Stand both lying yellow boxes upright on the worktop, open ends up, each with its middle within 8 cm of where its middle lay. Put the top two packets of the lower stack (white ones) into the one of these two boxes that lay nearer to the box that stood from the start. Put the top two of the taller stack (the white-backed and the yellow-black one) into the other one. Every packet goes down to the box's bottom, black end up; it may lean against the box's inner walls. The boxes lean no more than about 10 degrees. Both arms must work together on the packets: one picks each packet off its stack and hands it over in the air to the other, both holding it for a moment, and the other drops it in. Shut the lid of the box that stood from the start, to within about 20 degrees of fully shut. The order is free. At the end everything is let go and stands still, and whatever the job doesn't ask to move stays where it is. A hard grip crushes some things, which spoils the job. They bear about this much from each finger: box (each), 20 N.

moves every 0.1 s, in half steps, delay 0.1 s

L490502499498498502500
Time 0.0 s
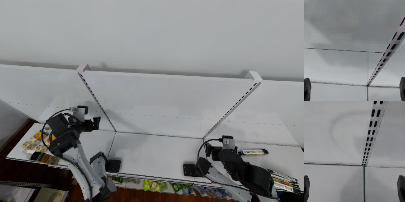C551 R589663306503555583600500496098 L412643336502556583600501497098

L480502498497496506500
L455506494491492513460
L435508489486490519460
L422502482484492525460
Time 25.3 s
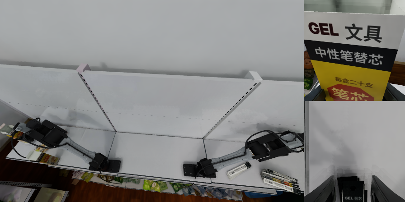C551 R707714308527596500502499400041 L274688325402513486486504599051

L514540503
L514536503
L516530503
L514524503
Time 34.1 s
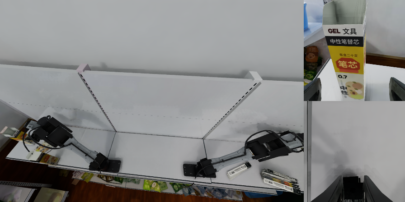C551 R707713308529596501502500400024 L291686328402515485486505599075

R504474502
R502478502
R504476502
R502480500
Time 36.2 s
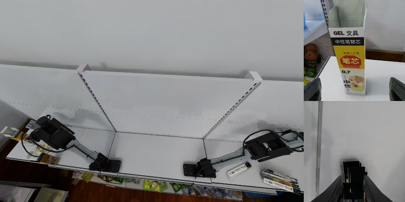C551 R701703308530595506504505400024 L298682327403522492493506600075

R414464499519486512500 L580530521498530474500
R436484501515488513500 L560532517498524480500
R434486504515488513500 L562532517500522480500
R424486504515488513500 L571540514498524476500
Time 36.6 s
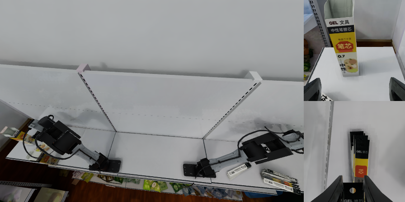C551 R689696308524596516508514401024 L309682329406532504507507599075

R408478504517486515500 L583540513498528474500
R432478504515488509500 L565532513498522480500
R432478506517488507500 L567534514498524480500
R422484506517488511500 L577544514496526476500
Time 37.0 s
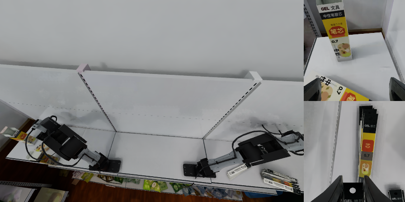C551 R678691308520595524512522403024 L319683329410541514518507598075

R408482506517486513500 L589548511496528474500
R432484508515488509500 L569538510498522480500
R431484510517488509500 L571540512498524480500
R423488510517488511500 L581548511496526476500
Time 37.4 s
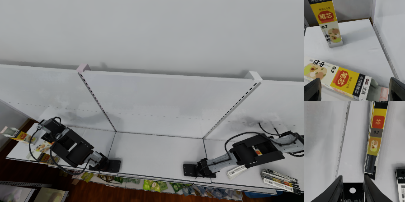C551 R667686309515594532516529406024 L330684330416548523529504596075

R406486510519488512500 L593550510496528472500
R431486510517490509500 L571540510496524478500
R431488512517490509500 L571540512498524480500
R423492514519488508500 L583548511496528478500
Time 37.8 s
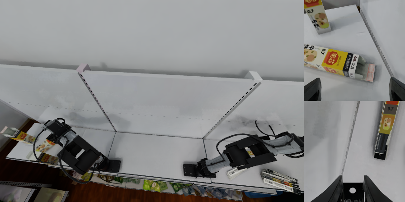C551 R658681310513592538518536408024 L339684331422554531538501593075

R407490516519486510500 L597552510496530474500
R429490514517488509500 L575544510496526480500
R431492516519488508500 L573542512496526480500
R421496519519488510500 L583548511494528478500
